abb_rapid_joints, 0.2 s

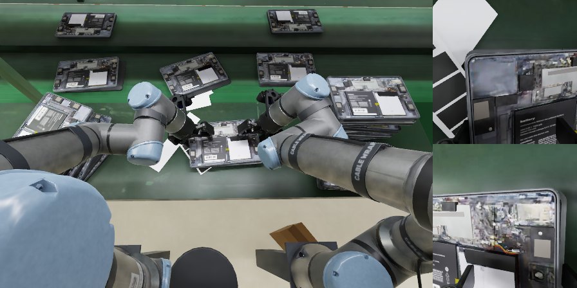R joints -64 -103 -132 -26 113 24, 426 -132 45, -3 41 -91, 6 -91 -41, 88. L joints -93 -101 -132 -34 66 -8, 416 43 47, 3 -41 -91, 6 -91 41, 88. Camera 79 4 767, 41 -2 -91, -2 -100 2
T_ROB_R: MoveAbsJ [-64.2,-103.0,-132.1,-25.7,112.8,23.8], vmax, fine, tool0;
T_ROB_R: g_MoveTo 87.6;
T_ROB_L: MoveAbsJ [-92.6,-100.8,-132.2,-34.1,66.0,-7.6], vmax, fine, tool0;
T_ROB_L: g_MoveTo 87.6;

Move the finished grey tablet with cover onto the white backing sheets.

T_ROB_R: MoveAbsJ [-60.8,-101.9,-134.2,-21.9,112.0,29.4], vmax, fine, tool0;
T_ROB_L: MoveAbsJ [-89.9,-99.3,-133.4,-36.9,64.9,-2.0], vmax, fine, tool0;
